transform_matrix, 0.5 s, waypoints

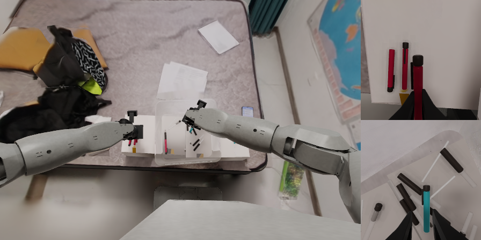R 507 -7 199, 28 -7 -96, -44 -90 -6, 23. L 423 288 222, 20 1 -98, 5 -100 0, 8. Base. Head 0 68. Camera 160 58 1094, 37 1 -93, 2 -100 0
right matrix: 0.853 -0.438 0.284 0.507 -0.436 -0.897 -0.071 -0.007 0.286 -0.064 -0.956 0.199; gripper: 0.023
left matrix: 0.977 0.050 0.205 0.423 0.049 -0.999 0.011 0.288 0.205 -0.001 -0.979 0.222; gripper: 0.008
base: 0.000 0.000 0.000
head: 0.000 1.187

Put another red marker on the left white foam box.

right matrix: 0.857 -0.435 0.276 0.500 -0.432 -0.899 -0.075 -0.008 0.280 -0.055 -0.958 0.194
left matrix: 0.976 0.045 0.214 0.429 0.043 -0.999 0.010 0.289 0.215 -0.001 -0.977 0.201; gripper: 0.000
base: 0.000 0.000 -0.001
